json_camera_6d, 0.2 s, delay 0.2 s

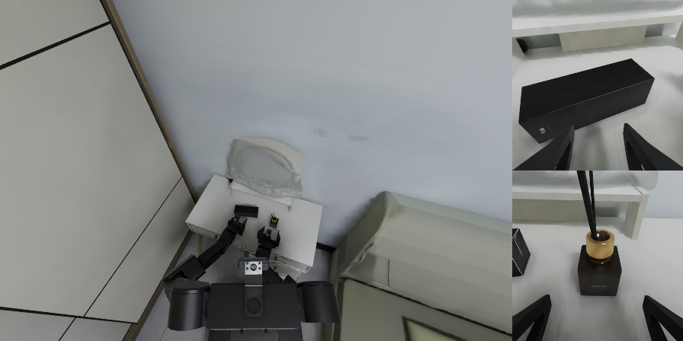R 89 354 1217, 31 -55 77, 95 24 -21, 84. L -82 296 1256, 45 -45 78, 88 39 -28, 45. Camera 1206, -1 -63 -78
{"right": {"position": [0.089, 0.354, 1.217], "rotation": [0.069, -0.799, -0.597, 0.947, 0.242, -0.213], "gripper": 0.084}, "left": {"position": [-0.082, 0.296, 1.256], "rotation": [0.177, -0.805, -0.566, 0.877, 0.390, -0.281], "gripper": 0.045}}

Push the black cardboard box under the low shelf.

{"right": {"position": [0.089, 0.354, 1.216], "rotation": [0.071, -0.797, -0.600, 0.947, 0.243, -0.211], "gripper": 0.085}, "left": {"position": [-0.085, 0.299, 1.269], "rotation": [0.119, -0.803, -0.584, 0.918, 0.314, -0.244], "gripper": 0.040}}
